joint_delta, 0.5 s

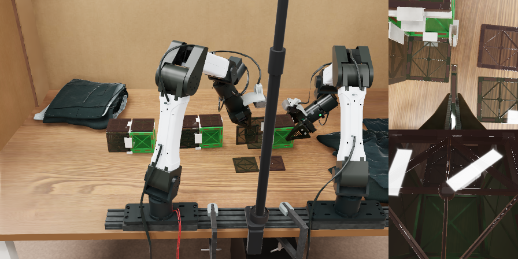R joints -4 129 85 -57 -49 -105, 380 -160 43, -5 75 -66, 100 8 1, 78. L joints -31 108 78 -41 23 50, 326 -18 104, 6 -49 -87, -99 -11 -1, 6. Camera -862 171 862, 84 -1 -54, -1 -100 0

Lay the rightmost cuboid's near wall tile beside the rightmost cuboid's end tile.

R500500500500500500491 L505492494502510489494
